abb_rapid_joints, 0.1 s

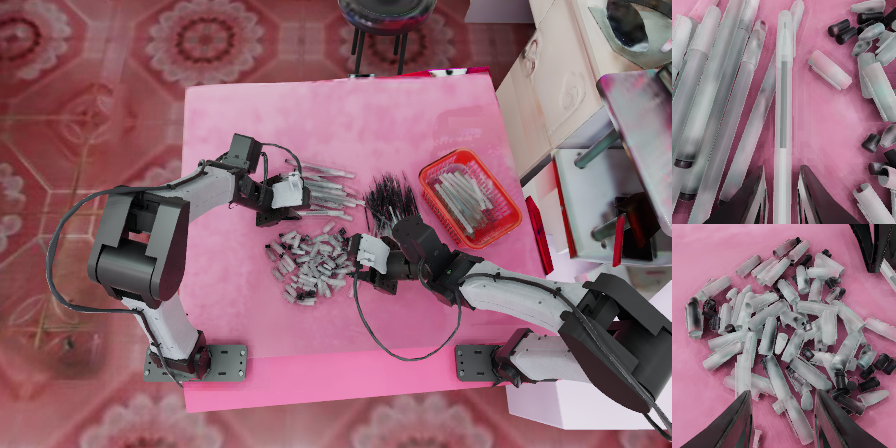R joints 46 87 30 12 -26 -21, 188 -7 56, 13 76 -63, 98 -19 -3, 36. L joints -14 111 60 -27 38 70, 323 122 16, 1 -64 -77, -100 -2 1, 21. Camera 0 40 862, 33 -1 -94, 0 -100 1
T_ROB_R: MoveAbsJ [46.5,86.6,29.6,12.3,-25.7,-21.1], vmax, fine, tool0;
T_ROB_R: g_MoveTo 35.6;
T_ROB_L: MoveAbsJ [-14.0,111.4,60.2,-27.1,38.1,70.1], vmax, fine, tool0;
T_ROB_L: g_MoveTo 20.9;

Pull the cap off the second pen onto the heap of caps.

T_ROB_R: MoveAbsJ [47.6,89.4,31.3,16.6,-27.2,-21.7], vmax, fine, tool0;
T_ROB_R: g_MoveTo 36.4;
T_ROB_L: g_MoveTo 21.3;
